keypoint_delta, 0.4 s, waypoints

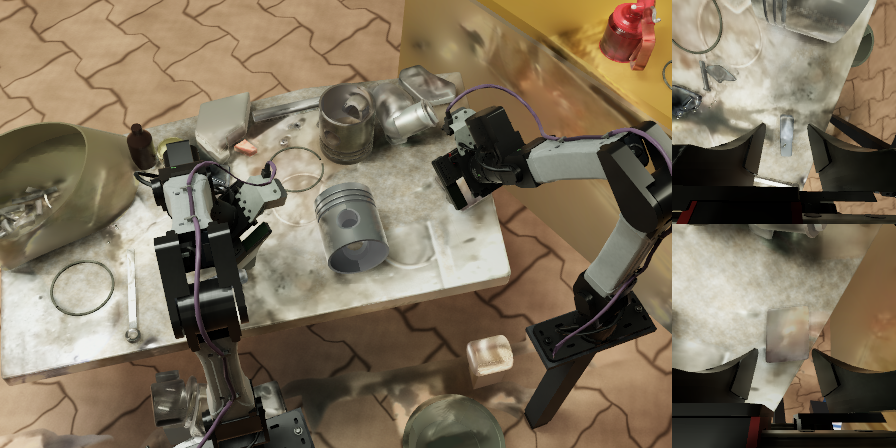R 259 1235 900, -29 78 56, 83 -9 55, 87. L -153 1185 729, 52 82 24, 45 -2 -89, 66. Camera 1273, 1 84 55, 100 -1 0

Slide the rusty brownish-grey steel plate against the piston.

R500504504500500498500500499 L457525471509491513511490504
